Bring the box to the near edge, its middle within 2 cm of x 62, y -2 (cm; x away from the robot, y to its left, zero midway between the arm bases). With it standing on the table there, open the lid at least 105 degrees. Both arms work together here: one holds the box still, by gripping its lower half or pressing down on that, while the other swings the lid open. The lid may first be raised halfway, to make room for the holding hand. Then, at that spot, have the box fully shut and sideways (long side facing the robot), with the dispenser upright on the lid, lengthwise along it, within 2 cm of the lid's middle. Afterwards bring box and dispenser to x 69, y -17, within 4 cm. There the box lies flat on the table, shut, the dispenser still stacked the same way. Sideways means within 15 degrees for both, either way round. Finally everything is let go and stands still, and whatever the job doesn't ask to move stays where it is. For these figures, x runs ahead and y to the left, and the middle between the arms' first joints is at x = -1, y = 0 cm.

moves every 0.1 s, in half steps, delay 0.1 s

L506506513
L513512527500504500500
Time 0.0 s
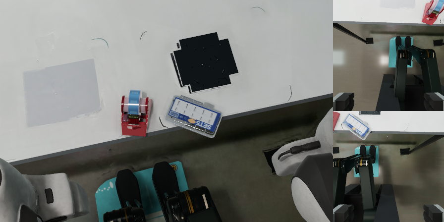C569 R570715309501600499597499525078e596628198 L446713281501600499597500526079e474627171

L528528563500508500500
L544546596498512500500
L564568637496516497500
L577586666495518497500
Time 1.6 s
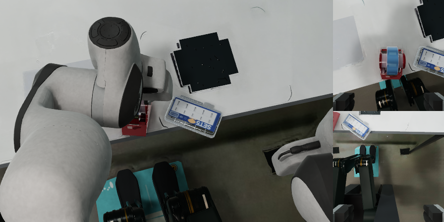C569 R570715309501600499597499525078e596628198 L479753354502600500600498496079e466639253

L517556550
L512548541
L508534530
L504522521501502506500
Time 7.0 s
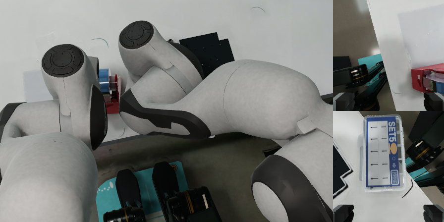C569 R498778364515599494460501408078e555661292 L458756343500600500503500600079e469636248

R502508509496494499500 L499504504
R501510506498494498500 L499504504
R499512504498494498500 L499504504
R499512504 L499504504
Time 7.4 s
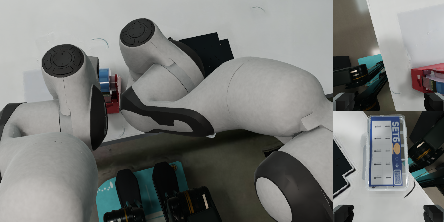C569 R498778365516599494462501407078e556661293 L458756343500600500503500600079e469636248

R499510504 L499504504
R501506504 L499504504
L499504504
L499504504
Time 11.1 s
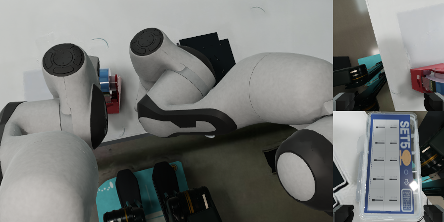C569 R504786364518598493465500406078e564666299 L458757343500600500503500600079e469636249

R498506498
hold
hold
hold
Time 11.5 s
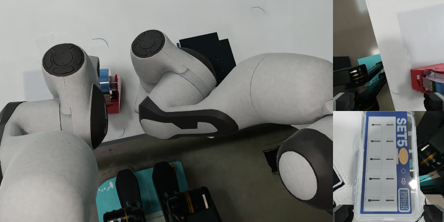C569 R504787363516598493463500407078e565666300 L458757343500600500503500600079e469636249

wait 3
R498500502500500500495
R500500502500500500495
R500500502500500500490
R500500502500500500490
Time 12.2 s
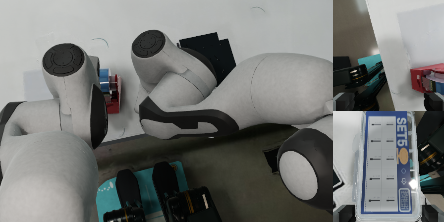C569 R504787363516599493463500407070e565666300 L458757343500600500503500600079e469636249

R500502502500500500495
R500500502500500500495
R499490506500508500495
R498480510500514500505
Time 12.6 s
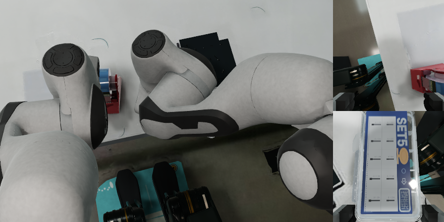C569 R504787363516599493463500407070e565666300 L458757343500600500503500600079e469636249

R498472522500534500500
R496466532498550500500
R500468541496578499500
R502474549496596501500
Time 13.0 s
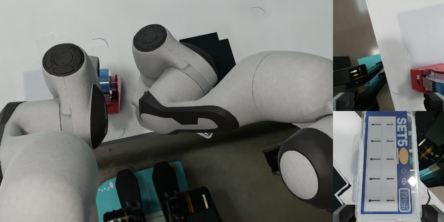C569 R504784366515599493448502415070e565666300 L458757343500600500503500600079e469636249

R510484553496616501500
R514492552496628501500
R518496542494636501500
R520494535494638501500
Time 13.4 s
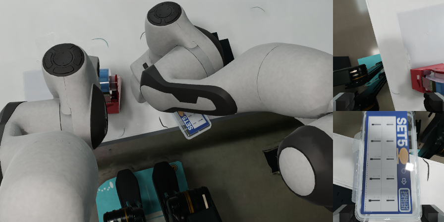C569 R507782374506599486406501467070e566668301 L458757343500600500503500600079e469636249

R518490520496638501500
R518488510498638502500
R516486493500638502500
R517482477498638502500
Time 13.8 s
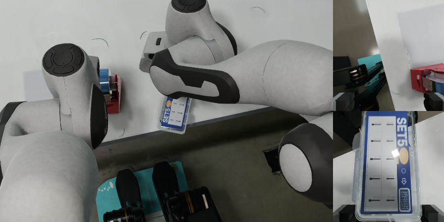C569 R510784378495599484404500529070e567668301 L458757343500600500503500600079e469636249

R514474462498632500500
R511468453498626498500
R505464452500606498500e483426452
R501466453500590498500e479434453
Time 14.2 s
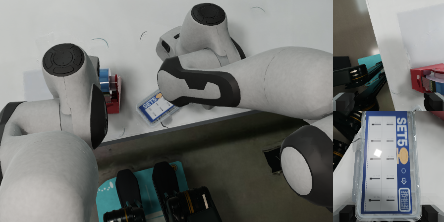C569 R511786375485598490443500582070e567665300 L458757343500600500503500600079e469636249

R502474462500566498500
R504484470500548498500
R508490481500528498500
R506494489502516500500
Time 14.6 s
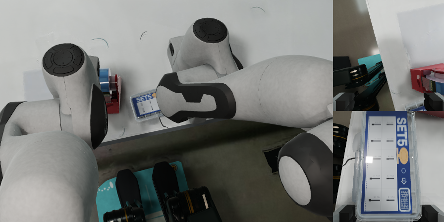C569 R510786371483598494473501596070e565661297 L458757343500600500503500600079e469636249

R505494495502510500500
R505498495502508500500
R505500495500506500500
R507504495
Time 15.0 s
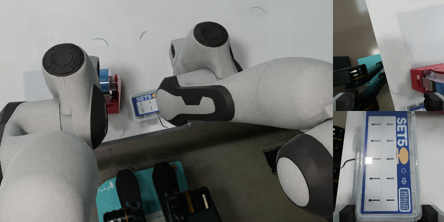C569 R510786370483598496476500597070e564661296 L458757343500600500503500600079e469636249

R507504495
R507504495
R507504495500504500514
R507504495500504500508
R507502495500502498507
hold
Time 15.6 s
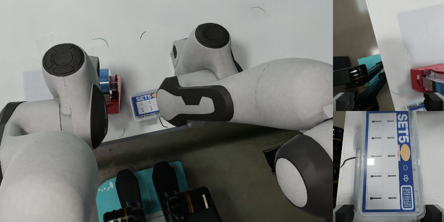C569 R511788370483598495479501598077e564661296 L458757343500600500503500600079e469636249

R496492501
R494490501
R502484502501498504500
R507478504500498508500
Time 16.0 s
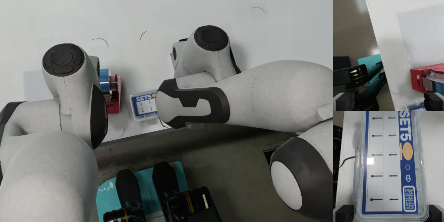C569 R511788369483599496479500598077e563661296 L458757343500600500503500600079e469636249

R517468505497496514500
R528460504494496519500
R533458500492496531500 L513500505502496500500
R537458497488498540500 L526502511506494499500
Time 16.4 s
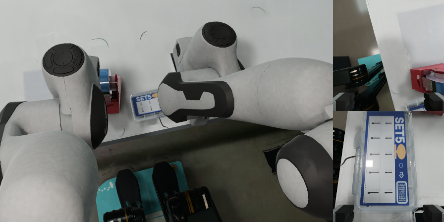C569 R512785371478597496477499597077e566660296 L458757343500600500503500600079e469636249

R538462491482498560500 L556502523514488501500
R537466489479498575500 L582504537522484500500
R527474487478498577495 L607510546530480502500
R516484491481500574495 L623516549532478502500
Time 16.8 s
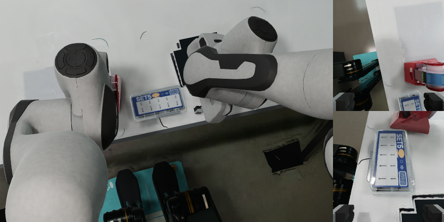C569 R518781370452587489477500597076e582659299 L466756347500600507496493600079e471636249

R502498492485500564490 L623526547532478504500
R487504491486500558490 L615532547531478508500
R481506492491500547490 L591542545527482509500
R480500500493500537490 L571550545522486511500
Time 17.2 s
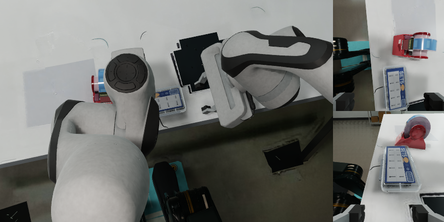C569 R521782366429569482477501597054e600665302 L486756353499598522484478596079e479638250

R484492509496500528490 L554586545518490512500
R487484516498500520490e538534505 L544620545516492511500
R488478518499500514490 L530636543512496511500
R492478519500500512490 L523638539510498510500
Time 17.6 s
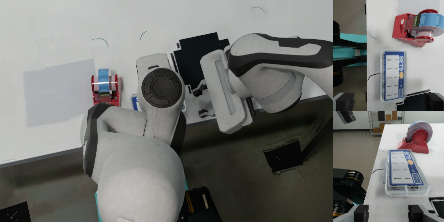C569 R520784365423561481477501597037e605671304 L497765356496596529477471593079e488645255

R495480517500500510490 L512600533508500510500
R496482518500500510490 L504560529507500507500
R499486514500500508490 L499524524507502505500
R502494511499498506495 L496504520505502505500
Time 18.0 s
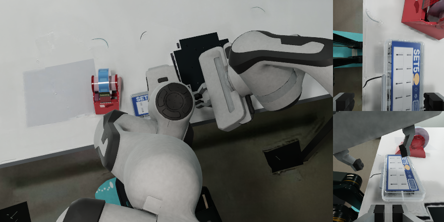C569 R518781366421559482477500597010e606671304 L500780358494595531477469592079e494655262

R502500502500498502494 L495500515505502505500
R500504500500498500495 L494502509505502505500
R496504497 L497506505
R496502497 L499508504
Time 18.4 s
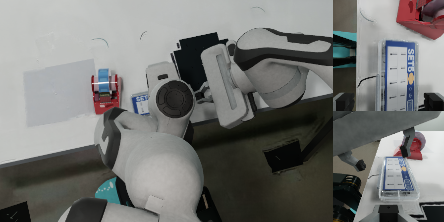C569 R519781367420556481477500597000e608673304 L499779360493594532477467592079e494656262

L500512502
L500510502
L498506502
hold
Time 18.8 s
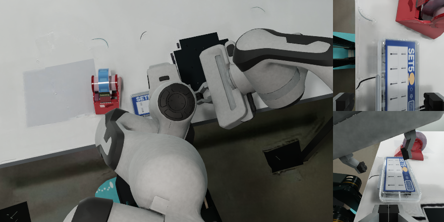C569 R519781367420556481476500597001e608674304 L499780360492594533478466591079e495657262

hold
L502496502
hold
hold
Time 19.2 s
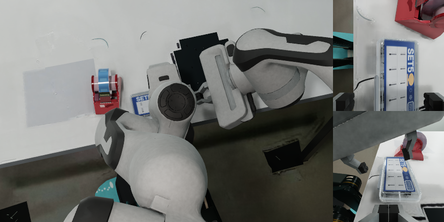C569 R519781367420556481476500597001e608674304 L499780361492594534478465591079e495657263

hold
hold
L498502502
L495506505
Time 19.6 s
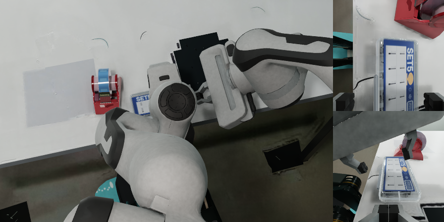C569 R519781367420557481477500597001e608674304 L499780361492594534478465591079e495657263

L489510512
L486516520
L485520524
L485522526
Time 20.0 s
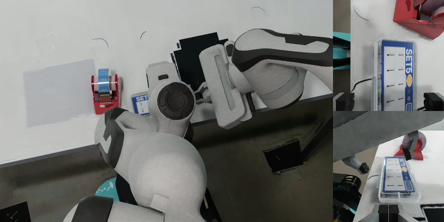C569 R518781367420557481477500597001e608673304 L498781362491594534478465591079e495658263

L491520523
L496518518
L499514514
R499500496 L502512511
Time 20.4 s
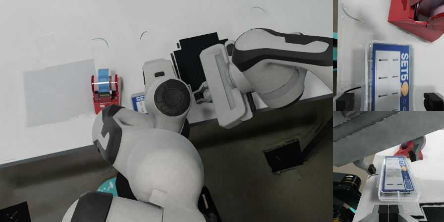C569 R519781367420557481477500597001e608673304 L496783365490593534477464591079e495661265

L502510509
L500510508
L501510506
L501510506
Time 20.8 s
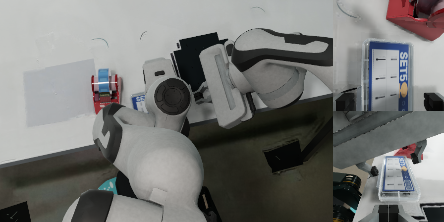C569 R519781367420558481477500597001e607673304 L496784366490593534477464591079e495662266

L501510506
L501508506
L501508504
L501506504
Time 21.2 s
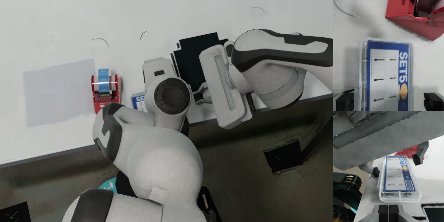C569 R519781367420557481477500597001e607673304 L496785366490593534477464591079e495663267

L502506502
L502504502
L502504502
hold
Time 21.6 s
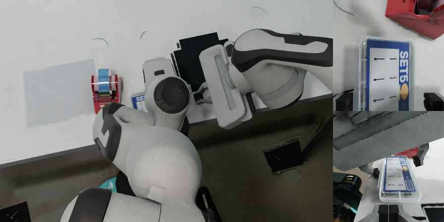C569 R519781367420558481477500597001e607673304 L496785366491594534478465591079e494663267

hold
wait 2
L499494506
L496488509502500498500
L496482511
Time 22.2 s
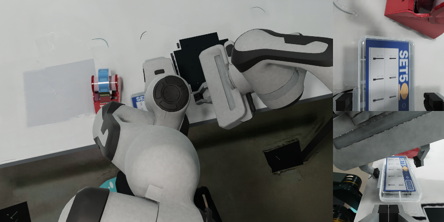C569 R519781367420558481477500597001e607673304 L496785367491594533478466591079e494663267

L496478511503500496500
L496474509505498497500
L498470510
L498468508
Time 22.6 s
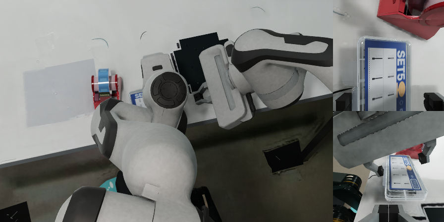C569 R519781367420558481477500597001e607673304 L495783369492593535478465591079e493663268

L499464506505498497500
L497462504505498497500
L495460503505498495500
L493458503505498495500
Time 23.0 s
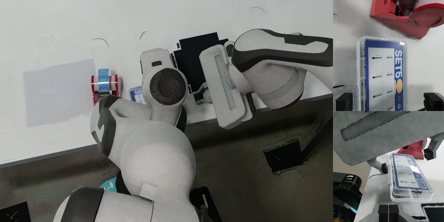C569 R519781367420558481477500597001e607673304 L495781371492593536477463590079e492662268

L493456503505498495500
L496458501505498495500
L496458501505498495500
L498460500505498497500
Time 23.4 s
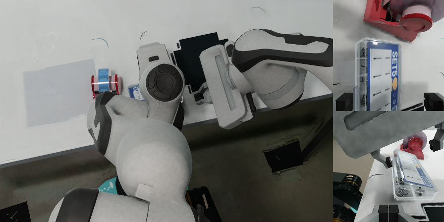C569 R519781367420558481477500597001e607673304 L494777373493592538476461589079e491661267

L498460500503498496500
L496460499503498495500
L494460499505498495500
L495466497
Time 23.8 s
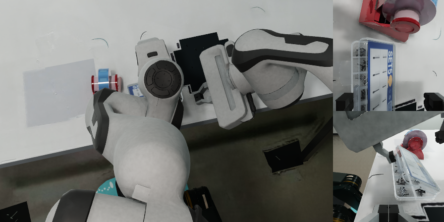C569 R519781367420558481477500597001e607673304 L494774375493592540475460588079e490660267

L497474493
L502480490
L502484488
L502484488
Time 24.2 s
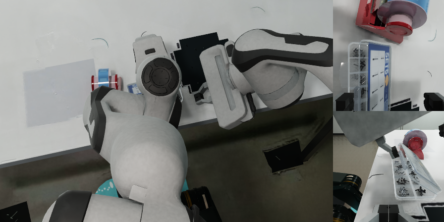C569 R519781367420558481477500597001e607673304 L493772376494591541474459588079e490659266

L502486488
L501488486
L500494488
L500498490
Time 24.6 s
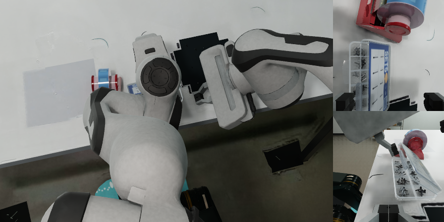C569 R519781367420557481477500597001e607673304 L493770375495591541474459587079e489657265

L499500494
L500502500
hold
L501502504
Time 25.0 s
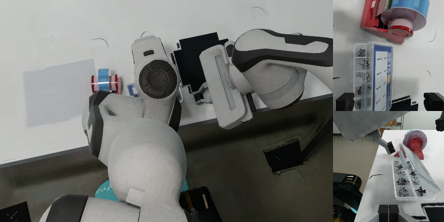C569 R519781367420557481477500597001e607673304 L493770374495591541474459587079e489656265

L501502504
L501502504
L501502504
L501502504
L501502504
L501502504
R491500502 L501502504
R482500507 L501502504
R465502509500496500500 L504502503499500504500
R451504513 L504504503499500506500
R445510511 L504508501496500509500
R443514511 L502510500496500511500
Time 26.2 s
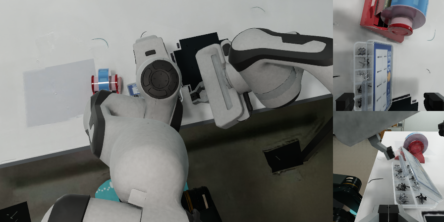C569 R516780367420557480475499597001e606673304 L494770374495591541475459588079e490656264

R449522510 L498516500496498511500
R457528510 L497518504498498510500
R469534512 L495524505498496508500
R478536516 L493530507499496506500
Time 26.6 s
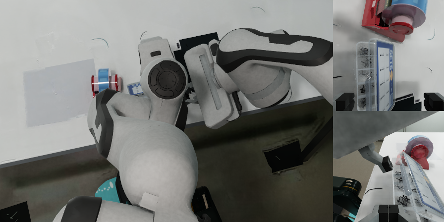C569 R510779366421557478473500596001e603673305 L495770373492591540478459589079e493657264

R482538517 L493532507499496504500
R486538518 L493534507
R486538518 L492528509
R486540518 L492522511
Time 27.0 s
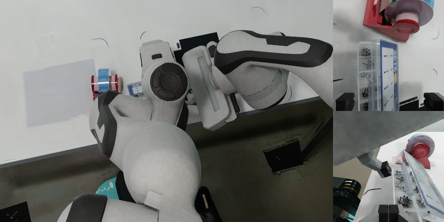C569 R509781365421557478473500596001e603674306 L495774372491592539478460589079e494659265

R486540518 L491514513
R486540518 L491510516
R489540514 L490508518
R491540513 L490510518
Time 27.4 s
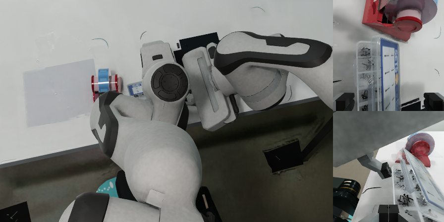C569 R509782365420556478474501597001e603676306 L495775373491592539479460589079e494660265

R491538513 L489510514
R491534513 L489512512
R491532513 L490512510
R491530515 L490510508
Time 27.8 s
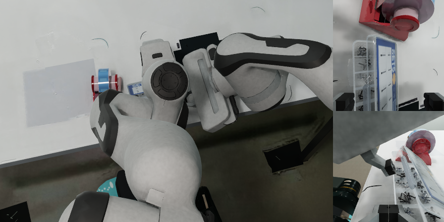C569 R509783365420556478475501597001e603677306 L495775374491591540479459589079e494660266

R491530515 L490510508
R491530515 L491508506
R489526512 L493506505
R500500500500500500500 L500500500
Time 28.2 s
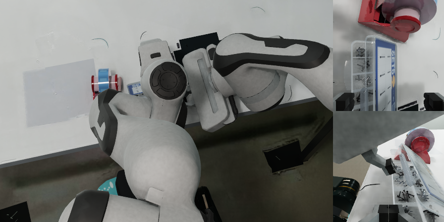C569 R509784366420557479475501597001e602677307 L494776375490591540477459588079e494661266

L500500500
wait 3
Le498498500
L500500500e500500500
L500500500500500500500e500500500
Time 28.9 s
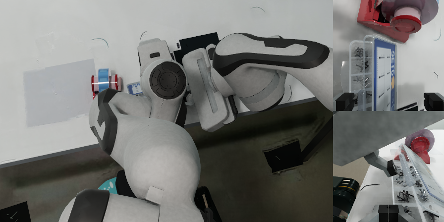C569 R509784366420557479475501597001e602677307 L494776375490591540476459588079e494662267

Le500500500
hold
hold
hold
hold
Re500500500
R500500500e500500500
Re500500500
Re500500500
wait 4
R500502500
hold
R500506500
R500510500
R500514500
R500516500
R500518500
R500520500
R500520500
R500520500
R500520500
R500520500
R500520500
R500520500
R500520500
R500520500
R500520500
R500520500
R500520500
R500520500
R500520500
R500520500 L498500510
R500520500 L495498517
R500520500 L489496536
R500520500 L483494554
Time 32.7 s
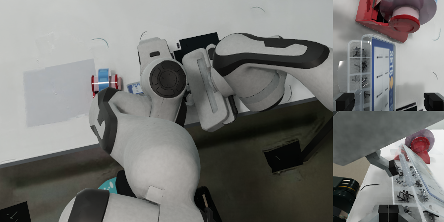C569 R509784366420557479475501597001e602677307 L494776376490591540476459588079e494663267

R500520500 L481492564
R500520500 L482492568
R500520500 L485486566
R500520500 L487480565
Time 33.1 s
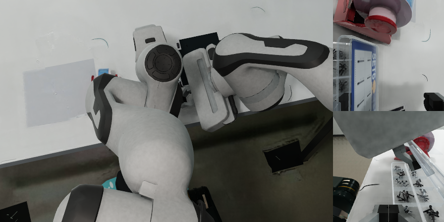C569 R509784366420557479475501597001e602677307 L490774385489591539476459588079e491666270

R500520500 L491480557
R500520500 L492482549
R500520500 L494490542
R500520500 L495496538
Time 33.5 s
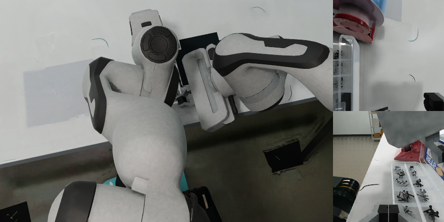C569 R509784366420557479475501597001e602677307 L489771391489591539476459588079e489669272

R500520500 L495498534
R500520500 L494500529
R500520500 L495500525
R500520500 L496500520
